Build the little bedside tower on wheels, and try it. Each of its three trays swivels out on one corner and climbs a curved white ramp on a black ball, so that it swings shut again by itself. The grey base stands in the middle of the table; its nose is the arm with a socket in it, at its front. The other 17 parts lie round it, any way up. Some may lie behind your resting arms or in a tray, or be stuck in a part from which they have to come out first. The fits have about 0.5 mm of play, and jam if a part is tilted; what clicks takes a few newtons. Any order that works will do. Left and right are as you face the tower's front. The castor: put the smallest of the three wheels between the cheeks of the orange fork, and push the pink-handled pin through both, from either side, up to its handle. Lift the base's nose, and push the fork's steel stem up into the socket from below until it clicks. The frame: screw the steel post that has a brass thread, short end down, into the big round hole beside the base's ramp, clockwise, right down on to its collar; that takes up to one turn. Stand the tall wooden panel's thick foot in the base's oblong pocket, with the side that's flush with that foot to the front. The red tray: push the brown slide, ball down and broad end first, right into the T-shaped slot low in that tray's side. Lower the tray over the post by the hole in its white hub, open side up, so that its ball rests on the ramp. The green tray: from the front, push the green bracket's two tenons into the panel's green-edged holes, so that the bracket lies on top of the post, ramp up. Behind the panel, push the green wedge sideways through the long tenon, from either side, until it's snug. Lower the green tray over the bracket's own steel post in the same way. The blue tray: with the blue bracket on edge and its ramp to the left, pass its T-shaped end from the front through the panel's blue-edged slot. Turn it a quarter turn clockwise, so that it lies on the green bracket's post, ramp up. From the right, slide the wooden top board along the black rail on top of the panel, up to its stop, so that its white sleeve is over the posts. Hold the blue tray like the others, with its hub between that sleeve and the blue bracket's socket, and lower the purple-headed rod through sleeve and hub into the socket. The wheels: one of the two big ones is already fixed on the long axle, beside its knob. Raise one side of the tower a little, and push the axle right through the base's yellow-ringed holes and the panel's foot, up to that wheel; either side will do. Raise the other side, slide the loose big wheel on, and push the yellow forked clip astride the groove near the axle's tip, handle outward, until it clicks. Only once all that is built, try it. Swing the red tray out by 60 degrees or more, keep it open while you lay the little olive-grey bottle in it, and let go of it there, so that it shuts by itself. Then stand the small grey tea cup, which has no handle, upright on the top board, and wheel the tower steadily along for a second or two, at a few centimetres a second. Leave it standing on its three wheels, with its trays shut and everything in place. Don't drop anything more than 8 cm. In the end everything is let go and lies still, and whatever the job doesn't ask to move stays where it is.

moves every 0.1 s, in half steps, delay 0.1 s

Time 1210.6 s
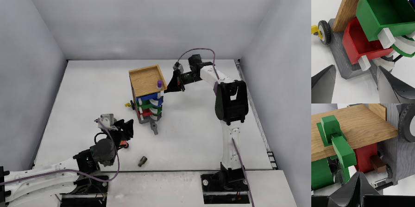C558 R512683386407537495537593506000 L471671339521509597592463484045

R527484537495508509500
R527486535493508508500
R523482523495506509500
R519478518497506510500
R516476513499504508500
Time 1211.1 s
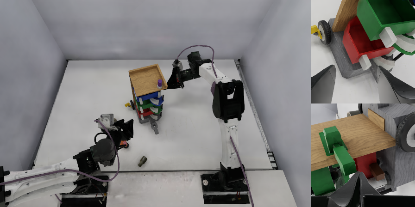C558 R512684390407537496537593507000 L471671339521509597592463484045

R513474510500504510500
R513472513500504510500
R513472513500504510500
R514472512500504510500
R514472512500504510500
R514472512500504510500
R514472512502504509500
R514472512502504509500
R514472512502504509500
R514472512500504510500
R514472512500504510500
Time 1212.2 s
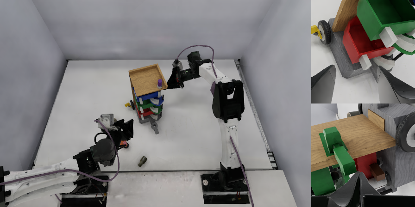C558 R512684390407537496537593506000 L471671339521509597592463484045

R513472510502504509500
R513474510503502510500
R513474510503502510500
R515474509502502509500
R515474509502502509500
R517478509503500510500
R521484507501500512500
R522488505500498510500
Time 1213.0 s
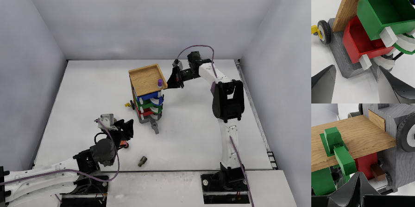C558 R512683390407537496537593506000 L471671339521508597592463484045

R527492505499496511500
R527492505499498511500
R525492503496498511500
R521486507496500511500
R520482512496500511500
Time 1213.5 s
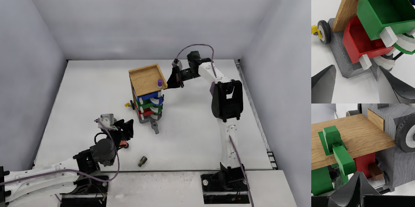C558 R512684390407537494536593509000 L471671339521508597592463484045

R519478518493502511500
R519472521496502511500
R516472518496502511500
R513474513496502511500
R509478505496502511500
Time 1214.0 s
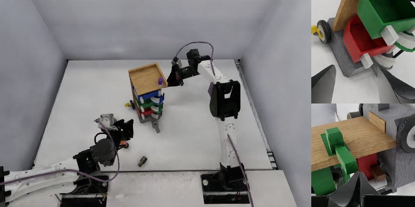C558 R511683392407537494537593509000 L471671339521508597592463484045

R507480502496502511500
R508482504496502511500
R510482503496502511500
R510482503496502511500
R510482503496502511500
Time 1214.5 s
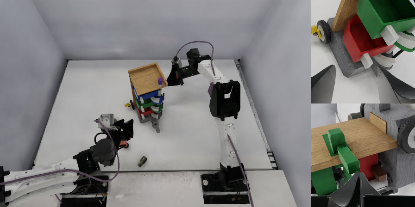C558 R511682393407537494536593509000 L471671339521508597592463484045

R510484503496502511500
R510484503496502511500
R511484501496502511500
R511484501496502511500
R510484500496502511500
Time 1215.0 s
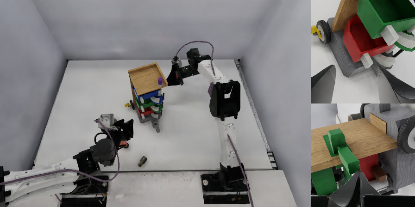C558 R511682393407537494536593509000 L471671339521508597592463484045

R510484500496502511500
R512482499496502511500
R512480499496500511500
R512478499496500511500
R512478499496500511500
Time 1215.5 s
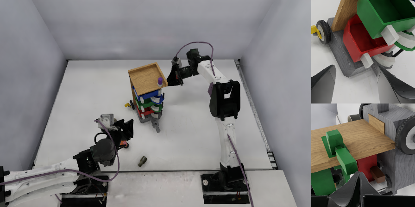C558 R511683394407537495536593508000 L471671339521508597592463484045

R511480504496500511500
R510482510496498514500
R511480511496496514500
R513480510494494515500
R514480502490494516500
R518480496488494517500
R519480492485496517500
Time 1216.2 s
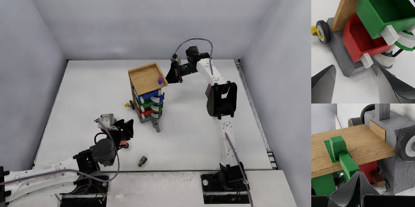C558 R510682397407536494535593512000 L471671339521508597592463484045

R521478494485496517500
R521480494487498516500
R521482494488500514500
R517488489489500509500
R513492490491500505500
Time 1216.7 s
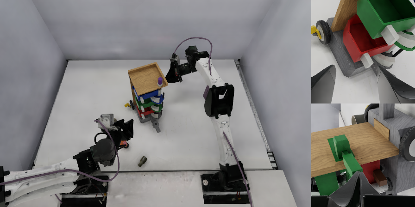C558 R510681397406534491533594512000 L471671339521508597592463484045

R508488491494500502500
R509488493
R509488495
R513486497495502504500
R513486497495502504500
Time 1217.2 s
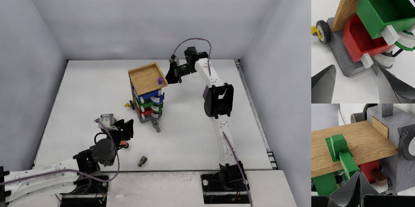C558 R510682396407534490533594511000 L471671339521508597592463484045

R513486497495502504500
R513486497495502504500
R513484497497502505500
R513484497495502507500
R513484497495502507500
R513484497495502507500
R513482497495502507500
R513482497495502507500
R513482497495502507500
R519478495495502507500
R525472493495502507500
R525472493497502505500
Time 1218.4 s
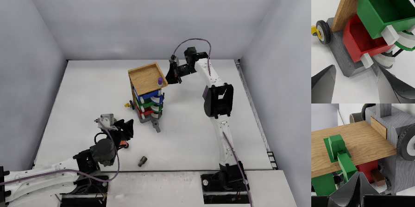C558 R510683396407535490534594511000 L471671339521508597592463484045

R523472494497502505500
R521470494497502505500
R519470495495502507500
R516472498497502505500
R512476499497502505500
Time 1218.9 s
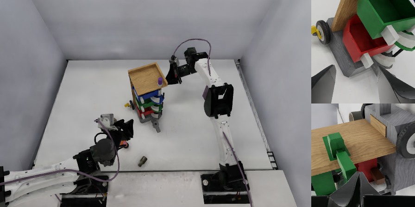C558 R510683395407535489534593510000 L471671339521508597592463484045

R513476500498502507500
R514476502498502507500
R514476502498502507500
R514476502498502507500
R514476502498502507500
R514476502498502507500
R513478500498502507500
R509482498497502505500
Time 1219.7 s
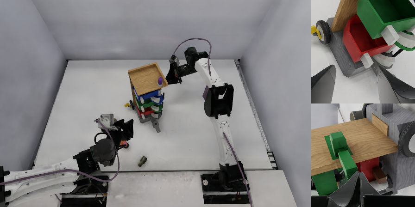C558 R510682395407535489534594510000 L471671339521508597592463484045

R508486501
R508488501
R508488501
R508488501
R508488501
R508488501
R508488501
R508488501
R508488501
R508488501
R507486499
R504486499
R503486498
R500486497
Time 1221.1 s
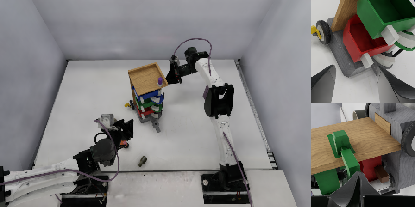C558 R510682395407534489533594509000 L471671339521508597592463484045

R496482498
R493476498504500505500
R490474497504500505500
R489474496504498505500
R488476494504498505500
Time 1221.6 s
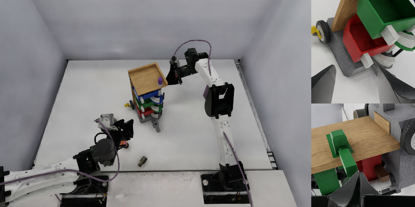C558 R510682394406533488533594507000 L471671339521508597592463484045

R487476493504498505500
R487478493
R485476491504498505500
R485476491504498505500
R485476491504498505500
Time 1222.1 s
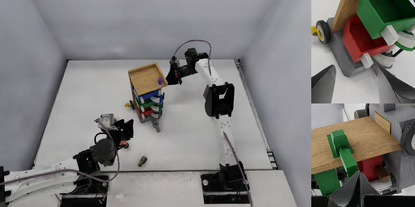C558 R510682394406533489532594506000 L471671339521508597592463484045

R485476491504496505500
R485476491504496505500
R492478496502498503500
R497480500504500502500
R504482502
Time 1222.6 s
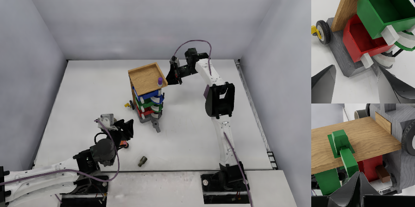C558 R510682394406533489532594507000 L471671339521508597592463484045

R511484507
R511484507
R511496504
R517520499
R520532500492502499500
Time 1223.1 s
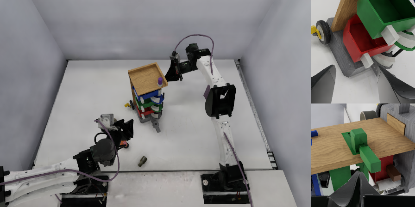C558 R510676395406532490531594512000 L471671339521508597592463484045

R522530503494502499500
R524526501
R521518501
R516516500
R510516500
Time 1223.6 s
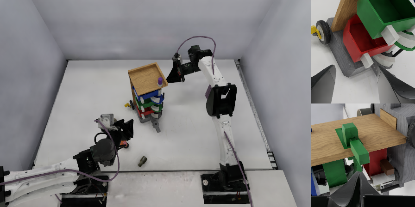C558 R513678395406532490532594510000 L471671339521508597592463484045

R506514501
R504514502
R505514503
R505514503
R504514505
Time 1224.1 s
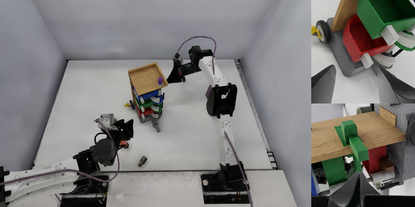C558 R514678394406533490532594510000 L471671339521508597592463484045

R504516505
R504518505
R504518505
R504518505
R504518505
R504518505
R517522492 L495506497487494493500
R528526481 L491512495474486487500
R534520468498500501500 L487516493464480483500
R535492467508500501500 L480526490458474482500
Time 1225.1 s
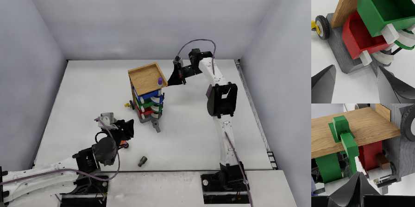C558 R515682392406533488532595504000 L472670338520514597590459487045

R521446463525498493514 L471538490455472485500
R509420457534496481511 L469546486454472488500
R502426460533494477510 L467546488463474491500
R506430462532498470512 L466540489465476492500
R508446458528500465512 L469536489464476490500
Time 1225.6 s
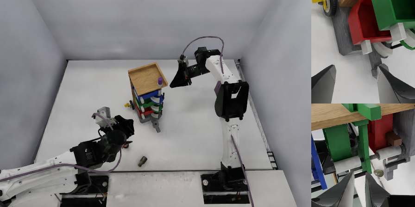C558 R519673385408537490536593511012 L471672337512532594585448507045

R511464459520502464509 L473526491469478489500
R516456459523504464514 L477524490467480488500
R521448458526506465513 L477528487466480489500
R525452457522508467509 L476526489466480489500
R527448453524510466500 L477524487466480489500
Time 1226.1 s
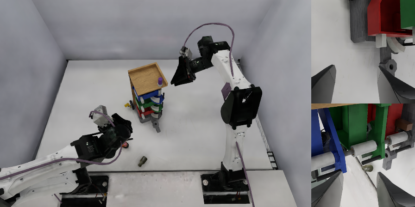C558 R521658378415553499550581529036 L468676336504550586579446528045

R530448451524512466500 L478526485466480489500
R531458452522512467500 L478526485467482488500
R534460450522514467500 L479524486466480489500
R539462449522516467500 L478524485464480487500
R540468453521518468500 L482520486467482488500
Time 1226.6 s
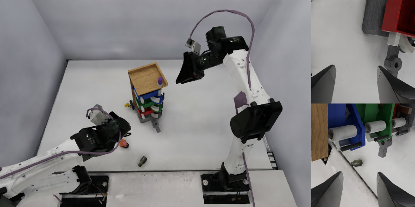C558 R525644368423563513562567542036 L466679335500565576570446547045

R531482452526520465500 L481524482463480486500
R523496451527522461500 L481524479458478485500
R495530461528522455500 L480526478454476483500
R471548482532522454500 L480526478454476483500
R474550513527522463500 L483522475464482487500
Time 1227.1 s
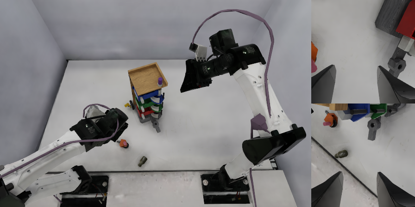C558 R527639353437573527575546548036 L464681334498580560557452566045

R468558530529526472500 L486518476466484489500
R464558536533530477500 L489516476469486489500
R453560524538530477500 L485516481467482488500
R439546510546530487500 L484518480464482487500
R442536510552534495500 L485518478463482486500
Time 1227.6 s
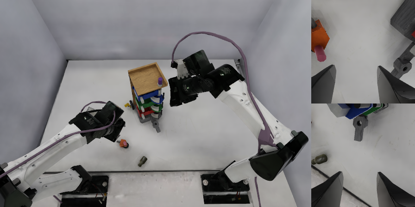C558 R519651347452581535582528549036 L462684332500589546548460578045

R451530516551536500500 L487514477464484487500
R452528520553536506500 L489514476464484487500
R449532525554534511500 L489514476463482486500
R453536524551532510500 L489514476464482487500
R454538526550530512500 L487514474464482487500
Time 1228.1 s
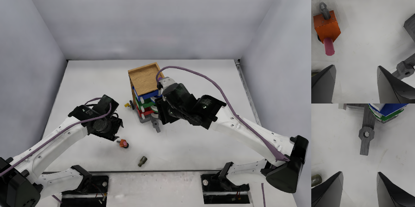C558 R507664338459573555586511550036 L460686330505596527534473590045

R454538529550528514500 L489512473466484486500
R455544528549526517500 L490510475465484484500
R468524530541524516500 L491508476471488490500
R476524524540522519500 L494510477473490491500
R483532514540522519500 L496512475474490490500
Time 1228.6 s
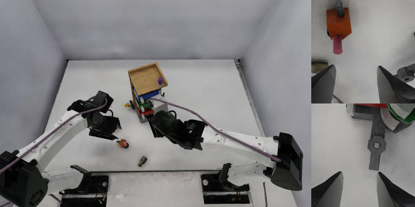C558 R500676335460561569587502549036 L459689329510599512524486596045

R489558496542520518500 L493516478471488490500
R493542498535520516500 L493514478477490493500
R504530499536522520500 L497526477481494495500
R516522498539524523500 L501536476485496497500
R532538482539522523500 L500550477485496497500
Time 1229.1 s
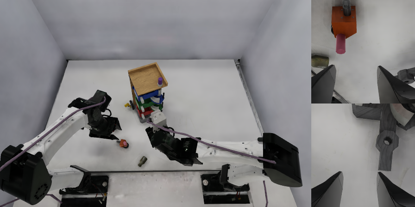C558 R499687330458548577587498549036 L459691328515599504519493598045

R530526489533522520500 L498550478486496498500
R536512500531524524500 L499534483489496499500
R539500507530524525500 L499518488493496498500
R548504503529522523500 L497514487494496499500
R548506503525522519500 L495514484493496501500
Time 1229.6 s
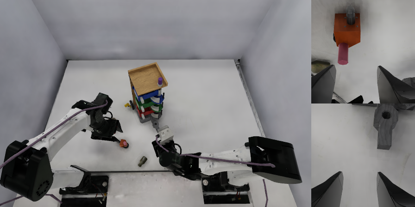C558 R504696324457534583588497547036 L459695328515599502519496598045

R536496507521520517500 L495514481490496500500
R523488520517520515500 L494514479490496500500
R515488529514518512500 L494514479490498500500
R513492533512516509500 L494514479490498500500
R516498533511516507500 L494514479490498500500
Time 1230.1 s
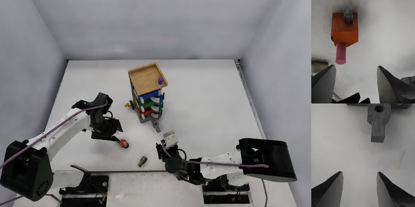C558 R506698324457526586589499545036 L460695328516599502518495598045

R517498535509514505500 L494514479491498502500
R514500530508512507500 L494514479491498502500
R514500527507510505500 L494514482491498502500
R513500520505510503500 L495510484493498501500
R514498514505510503500 L495510484493498501500
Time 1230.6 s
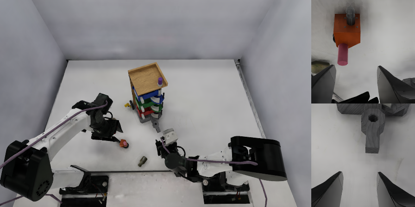C558 R506698328458524588590499543036 L459696328516599501518496598045

R514498512505510503500 L495510484493498501500
R514500512505510503500 L495510484493498501500
R516500510505510503500 L495510484493498501500
R516500510504510502500 L494508487493498501500
R516498510504510502500 L497504492
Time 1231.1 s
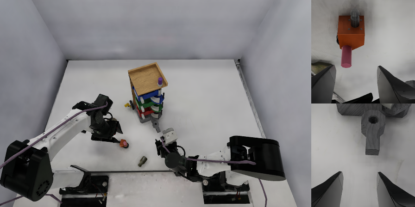C558 R506698328458524588590500543036 L459697326516599500518497598045

R516498510504510502500 L496502495
R516500510504510502500 L496502495
R517498512504510502500 L496502495
R519500511504510502500 L496502495
R519498511504510502500 L496502495
R519498511504510502500 L496502495
R519498511504510502500 L496502495
R519498511504512502500 L498502497
R519498511506512501500
R519498511506512501500
R540514519506516495500 L501516494
R559530527507520489500 L503530490497500502500
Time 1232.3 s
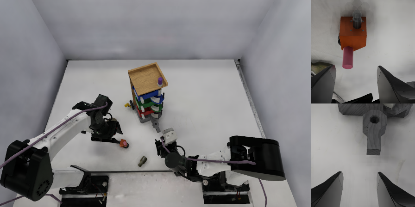C558 R505698328458524587590500544036 L459697326516599499517498598045

R561530529507520489500 L504530492
R534516530508516497500 L510530500
R502490529508512507500 L515528509506504498500
R490480526507508512500 L515524509506504498500
R488480530506508511500 L515524509506504498500
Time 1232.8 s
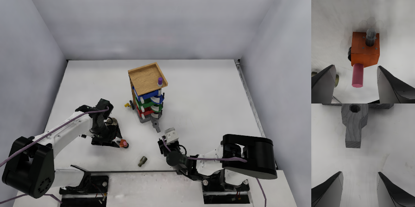C558 R510703331462526589591494541036 L458703323514599494516504599045

R491482530506508511500 L517522512508504497500
R497488528506510508500 L514518512508504497500
R500490520506508508500 L513514510506504498500
R501488514506508508500 L512516506506504498500
R497480512507508509500 L510514503
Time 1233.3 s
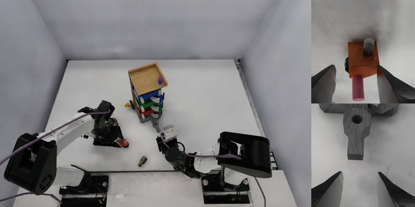C558 R508702334462526589591495541036 L459706324515599496516502599045

R494478512506508511500 L508514497
R491476512506506511500 L505510491
R489474511506506511500 L504510489497504502500
R495476509506506511500 L504508489497506502500
R499478511505508509500 L504506492497506502500
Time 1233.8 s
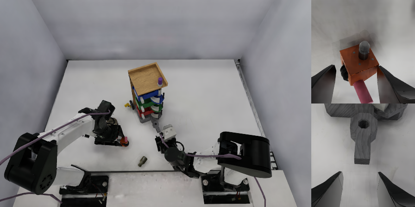C558 R506701334460525588591497542036 L460707326516599499515498599045

R503482510506508508500 L504506489497506502500
R503482510506508508500 L503506488497506502500
R504482512506510508500 L503506488497506502500
R504482512506510508500 L503506488497506502500
R504482512506510508500 L503504488497506502500
R504480512506510508500 L503506488497506502500
R504482512506510508500 L503506488497506502500
R504482512506510508500 L503504488497506502500
R504482512506510508500 L503504488497506502500
R504482512506510508500 L503504488497506502500
R504482512506510508500 L503506488497506502500
R504482512506510508500 L503506488497506502500
R506484511505508506500 L501506489497506502500
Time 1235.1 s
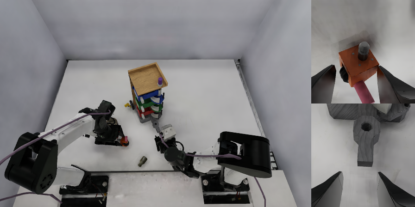C558 R505700334459524588590498543036 L460707327516599500515498599045

R506490508502508503500 L501504489497506502500
R507496505501506502500 L501504489497504502500
R507496505 L500504490497504502500
R507498505 L500504490
R507498505 L500504490497504502500
